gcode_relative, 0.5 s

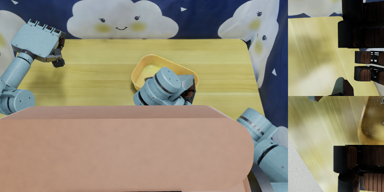R 357 -120 70, -65 -2 -76, -49 78 40, 143, tips -78 -43 123, -126 -204 91, -100 -216 88, -14 -81 61, 5 -92 53. L 508 272 167, 2 16 -99, 100 9 4, 18, tips -72 83 100, -69 107 104, -47 120 105, -12 82 60, 8 91 52. Camera 8 -14 846, 44 -2 -90, -1 -100 1

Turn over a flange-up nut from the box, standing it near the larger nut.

T1 G91 G1 X-1.8 Y2.9 Z-2.5 A0.0 B0.0 C0.0 S145.0
T2 G91 G1 X0.0 Y0.0 Z0.0 A0.0 B0.0 C0.0 S19.4
